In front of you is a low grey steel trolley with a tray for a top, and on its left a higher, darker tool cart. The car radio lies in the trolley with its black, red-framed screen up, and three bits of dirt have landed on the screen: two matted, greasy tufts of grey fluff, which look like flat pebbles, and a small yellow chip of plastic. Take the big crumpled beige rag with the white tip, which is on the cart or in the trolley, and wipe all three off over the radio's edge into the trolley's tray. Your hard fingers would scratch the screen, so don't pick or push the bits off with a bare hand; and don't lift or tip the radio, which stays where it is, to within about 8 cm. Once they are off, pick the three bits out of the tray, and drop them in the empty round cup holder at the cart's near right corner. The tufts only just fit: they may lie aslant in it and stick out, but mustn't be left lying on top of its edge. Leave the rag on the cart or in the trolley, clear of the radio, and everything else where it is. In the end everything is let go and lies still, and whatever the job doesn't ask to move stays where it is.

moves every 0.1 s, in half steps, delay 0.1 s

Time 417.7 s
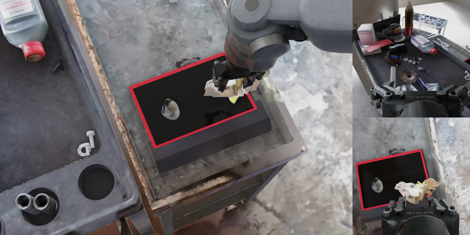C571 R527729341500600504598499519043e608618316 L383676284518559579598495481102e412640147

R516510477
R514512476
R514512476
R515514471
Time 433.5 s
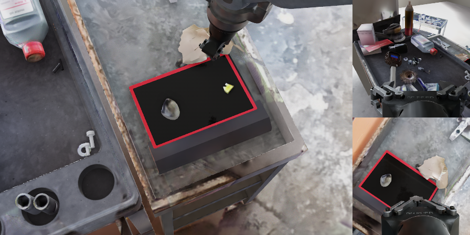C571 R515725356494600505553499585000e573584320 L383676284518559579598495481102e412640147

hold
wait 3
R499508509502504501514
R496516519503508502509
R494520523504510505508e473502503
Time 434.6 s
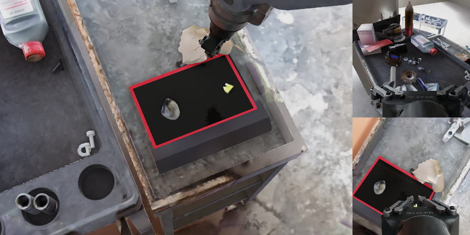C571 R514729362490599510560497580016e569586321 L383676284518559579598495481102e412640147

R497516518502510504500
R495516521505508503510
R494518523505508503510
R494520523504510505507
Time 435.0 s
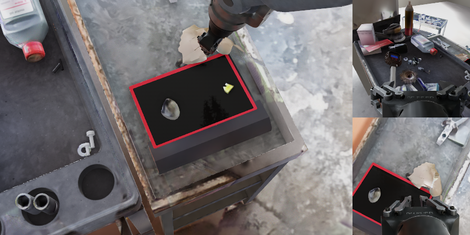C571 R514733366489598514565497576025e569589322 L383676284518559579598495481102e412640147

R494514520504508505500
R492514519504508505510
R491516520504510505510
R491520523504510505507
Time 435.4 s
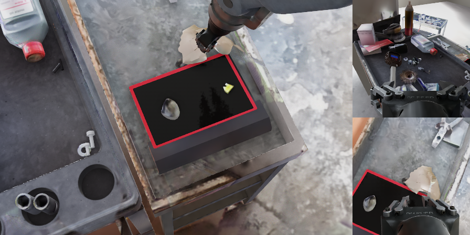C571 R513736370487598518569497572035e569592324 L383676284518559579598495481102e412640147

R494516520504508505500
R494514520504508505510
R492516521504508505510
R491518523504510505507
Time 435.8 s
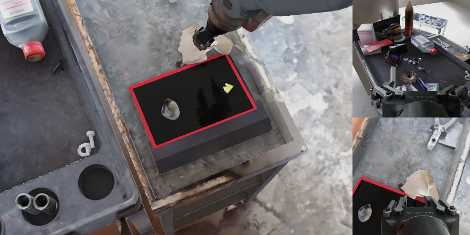C571 R512739374485597521573497568044e570596325 L383676284518559579598495481102e412640147

R494516520505508503500e515530506
R494516520505508503510e520532506
R492518519504510505510
R491516520504510505507
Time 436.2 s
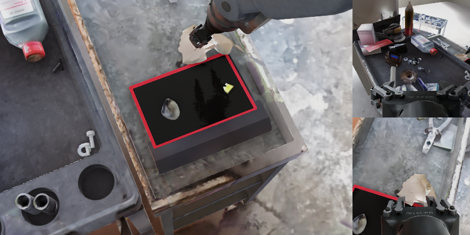C571 R512742377484595525577496564050e572601326 L383676284518559579598495481102e412640147

R492514519504508505500
R492514519504506505509
R494514515502506504509e514528505
R496512517502506504507e517528504
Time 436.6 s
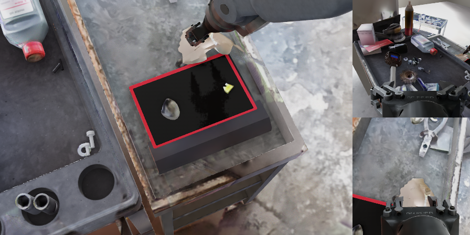C571 R510745381483594529580496560061e572606327 L383676284518559579598495481102e412640147

R495510514502506504500
R495508514503506502500
R495508511502506504500
R494506508
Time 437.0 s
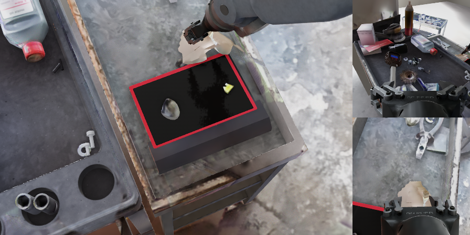C571 R510747384482593531582497557063e574609327 L383676284518559579598495481102e412640147

R495506507501504503510
R494506508502504501510e512520501
R494508508502504501507e513524502
R494508508
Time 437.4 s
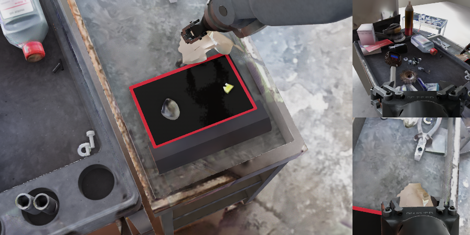C571 R510748385482593533583497555071e575611327 L383676284518559579598495481102e412640147

R496506509501504503500
R496504509
R494506508502504504500
R494506508
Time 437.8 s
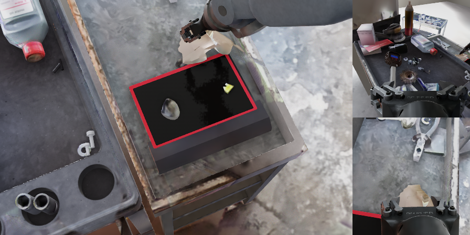C571 R509749387481592534585498553072e575614328 L383676284518559579598495481102e412640147

R497508505502504501500
R496506509
R494504505
R495502504
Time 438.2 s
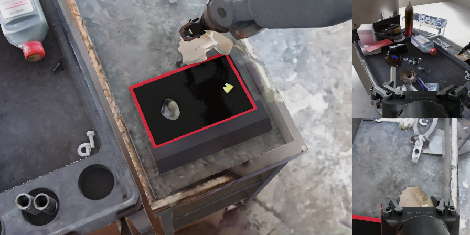C571 R509751388482592535586497552072e575615328 L383676284518559579598495481102e412640147

R496500499
R496500499
R496500499
R494500498
R496500499
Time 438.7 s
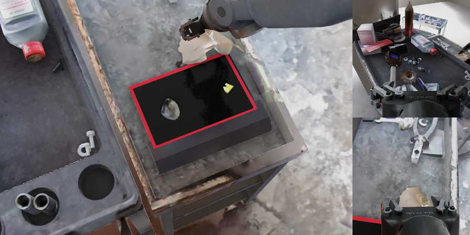C571 R509751388482592535586497551072e575616328 L383676284518559579598495481102e412640147

hold
hold
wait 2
R497508508494506498512
R496514517489512495512
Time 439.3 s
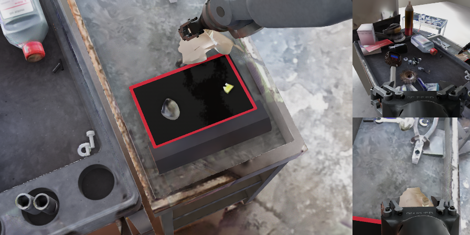C571 R509751388482593533587498550075e573617328 L383676284518559579598495481102e412640147

R495514525489512495509
R496506519495506497500
R500510514495506497500
R499516509493508495500
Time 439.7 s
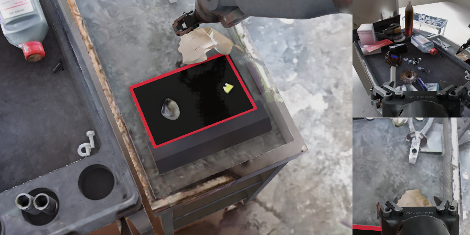C571 R508753391487595529589499545083e569620329 L383676284518559579598495481102e412640147

R499518512493508495500
R500516510495506497500
R502514511495504497500
R500514507
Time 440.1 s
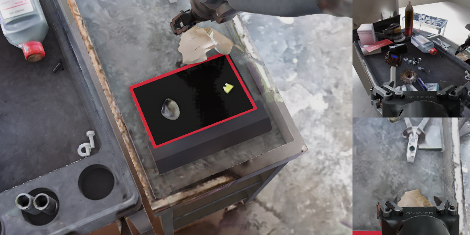C571 R508757392491597524591498541083e565623329 L383676284518559579598495481102e412640147

R498512506
R501512503
R502510501
R503510502
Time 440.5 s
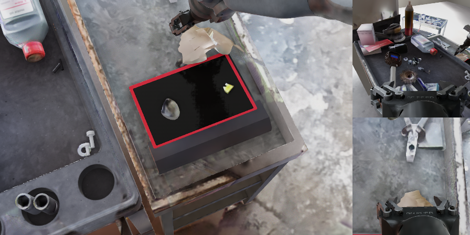C571 R507759393491597523591499541083e563626329 L383676284518559579598495481102e412640147

R503510502
R502508504
R503508502
R504510501
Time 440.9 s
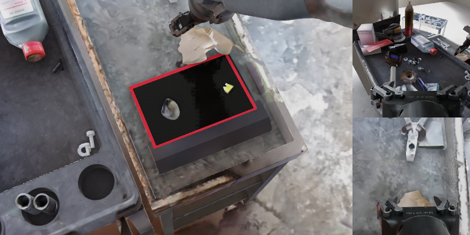C571 R507761393491597523591499541083e562628329 L383676284518559579598495481102e412640147

R504512501
R503510499
R503508499
R506508499
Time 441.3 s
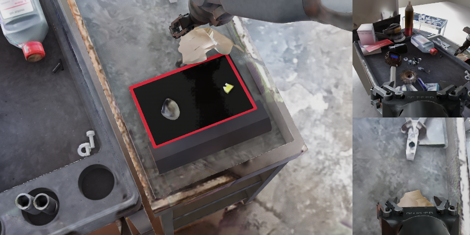C571 R507763393491597523591499541083e562629329 L383676284518559579598495481102e412640147

R507506497501500498493
R507504497501500498493e494492501
R505502496500500500460
R503500499500500500460
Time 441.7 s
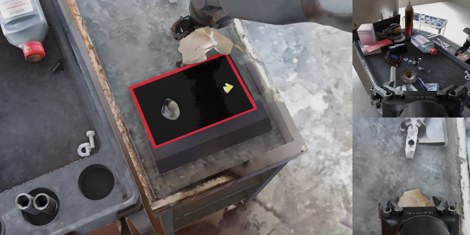C571 R508764392491597524592499540074e562629329 L383676284518559579598495481102e412640147

R503500499500500500460
R504502498501500498460
R504502498501500498460
R503500499500500500460
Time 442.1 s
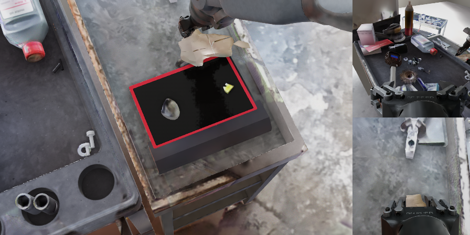C571 R508764392491597524591498540042e561628329 L383676284518559579598495481102e412640147

R502500501500500500460
hold
hold
hold
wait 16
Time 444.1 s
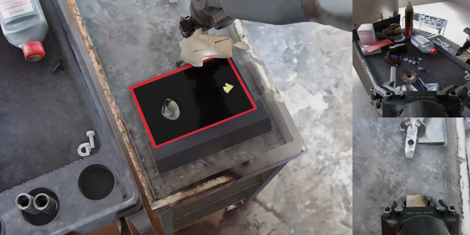C571 R508764392491597524592498540040e562628329 L383676284518559579598495481102e412640147

hold
R500492500
R500484500
R499474497
R498470496
R493468495502500501490
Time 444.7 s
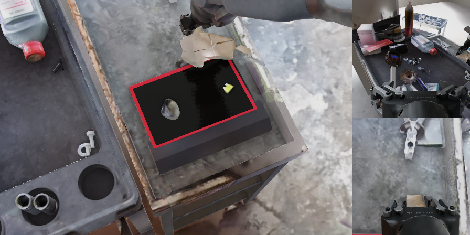C571 R508760392492597524591498540040e563625329 L383676284518559579598495481102e412640147

R493472495
R495472494502498504490
R495470494
R495468494502498504490
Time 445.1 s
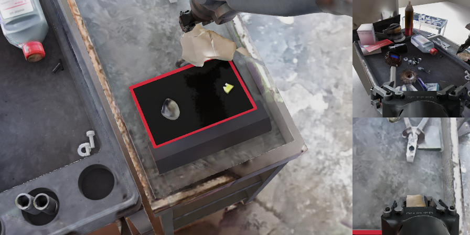C571 R508754392491596526591498541040e565620329 L383676284518559579598495481102e412640147

R491468492503496502490
R494468491503496502490
R493470493
R495470494503496502490
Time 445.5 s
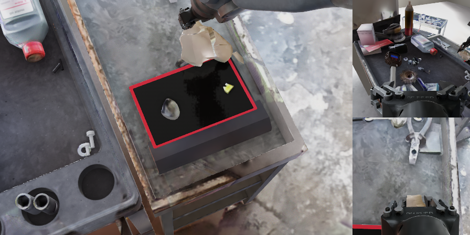C571 R507749390489595528590498543040e568615329 L383676284518559579598495481102e412640147

R492470490503494502490e524482497
R494470488502494504490e525482495
R492470487501494503490
R492468490503494502490
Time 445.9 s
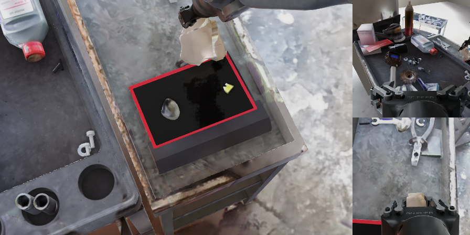C571 R506744389487595529589498546039e571612328 L383676284518559579598495481102e412640147

R494468488503494502490
R498478489
R496478488501494503490
R496476485501490503490
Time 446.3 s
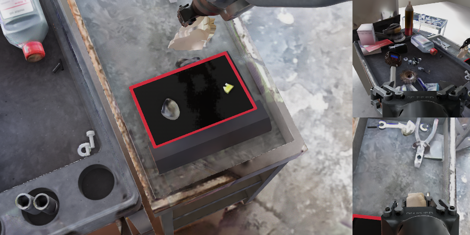C571 R505738387485594530586498550039e574607327 L383676284518559579598495481102e412640147

R497472483503490502490
R498474482503490502490
R498474479502490501490
R498474482501490503490
